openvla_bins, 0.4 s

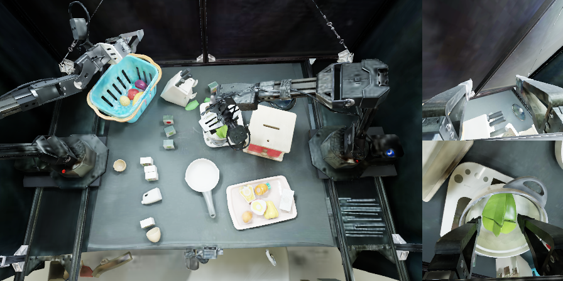R 33 -50 875, 2 36 93, -85 50 -18, 52. L -225 -311 723, 59 -74 33, 66 20 -73, 68. Camera 872, -1 -36 -93

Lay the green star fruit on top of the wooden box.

128 124 118 128 127 128 44 128 128 128 128 128 128 255
